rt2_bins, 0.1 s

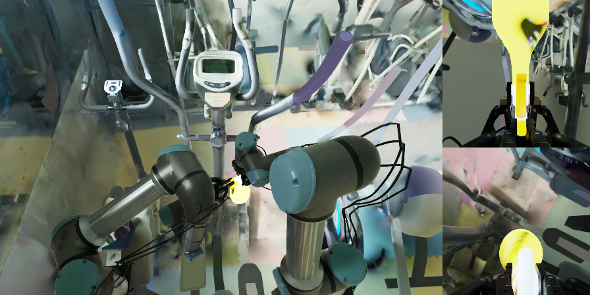R 412 -137 968, 0 0 -100, -89 -45 0, 33. L 385 -82 1012, 44 -90 0, 90 44 0, 14. Camera -132 -24 2043, 56 -2 -83, -6 -100 -1

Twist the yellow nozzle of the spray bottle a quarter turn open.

0 128 128 128 128 128 128 255 128 129 128 125 134 129 255
